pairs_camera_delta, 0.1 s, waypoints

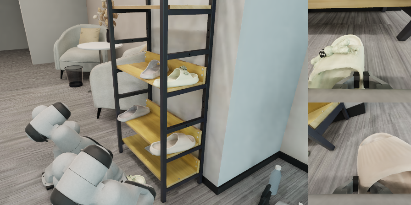R 58 615 1099, 22 58 79, 64 52 -56, 10. L -150 510 1346, 43 68 59, 55 33 -77, 6. Camera 1048, 0 -92 -39

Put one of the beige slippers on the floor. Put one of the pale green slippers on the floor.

R: position x=+0 y=+3 z=+0 rotation rx=-0.1 ry=+0.1 rz=-0.2 grip=+40 | L: position x=+0 y=+2 z=+4 rotation rx=+0.1 ry=-0.7 rz=+0.0 grip=+34
